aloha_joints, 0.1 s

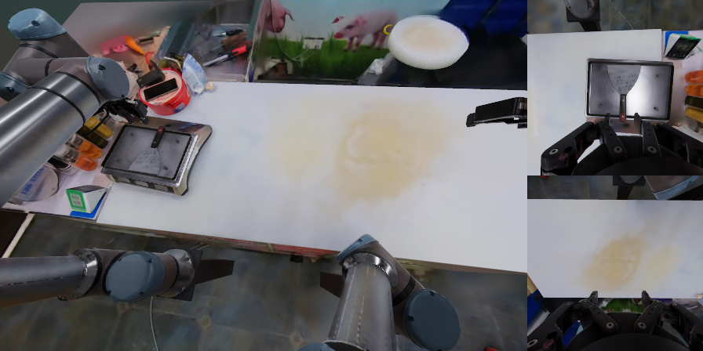R joints 46 -126 111 -95 -70 -41, 379 -408 414, 48 1 -88, -1 100 1, 88. L joints 93 -93 106 -107 -90 6, 468 509 241, 7 -1 -100, 4 100 0, 51. Camera 78 -10 752, 39 11 -91, 12 -99 -7
[1.622, -1.623, 1.855, -1.862, -1.573, 0.110, 0.58, 0.795, -2.199, 1.933, -1.656, -1.224, -0.709, 1.00]

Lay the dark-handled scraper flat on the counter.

[1.646, -1.500, 1.907, -1.982, -1.567, 0.143, 0.57, 0.795, -2.199, 1.933, -1.656, -1.224, -0.709, 1.00]
